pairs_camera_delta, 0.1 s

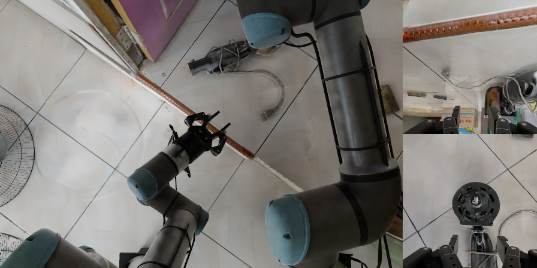R 147 -314 748, 25 -1 97, 31 95 -7, 57. L 59 -40 824, 67 -55 51, -66 -75 7, 43. Camera 1130, -1 -8 -100

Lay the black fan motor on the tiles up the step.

R: position x=+0 y=+0 z=+3 rotation rx=-0.3 ry=+0.1 rz=+0.0 grip=-1 | L: position x=+0 y=+0 z=+0 rotation rx=+0.0 ry=-0.1 rz=-0.1 grip=+1
